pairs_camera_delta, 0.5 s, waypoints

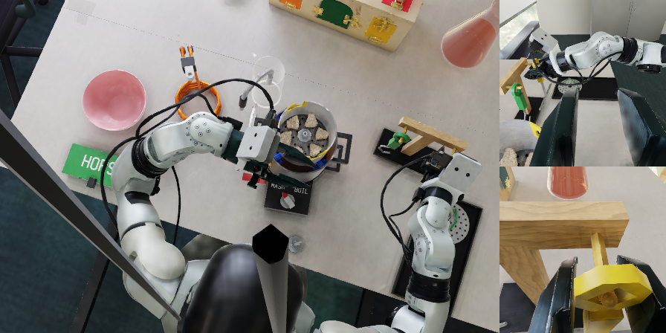R 380 -22 837, 45 -71 54, 88 47 -11, 27. L 86 12 680, 93 36 5, -35 92 -19, 28. Camera 936, 0 -20 -98

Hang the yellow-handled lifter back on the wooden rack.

R: position x=+2 y=-4 z=+6 rotation rx=+0.0 ry=+0.3 rz=-0.3 grip=-27 | L: position x=+0 y=+0 z=+0 rotation rx=+0.1 ry=+0.0 rz=-0.1 grip=+1
